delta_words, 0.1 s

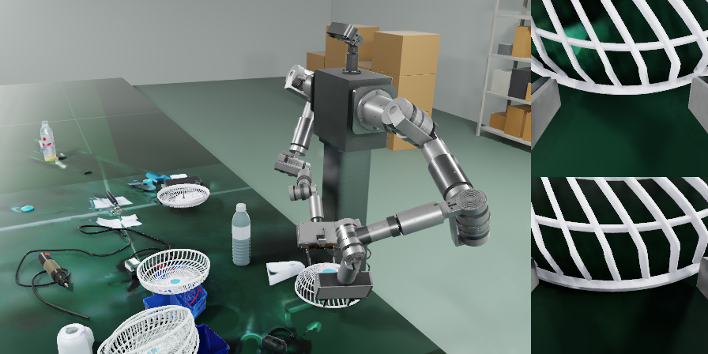R 193 883 1538, 4 61 -79, -100 -1 -6, 80. L 210 874 1310, -4 83 55, 100 1 7, 63. Camera 901, 0 34 94, 100 0 0

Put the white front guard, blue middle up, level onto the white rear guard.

R right 3 down 1 near 5 cw 1 tipright 1 L right 1 down 1 away 7 tipaway 0 close 6
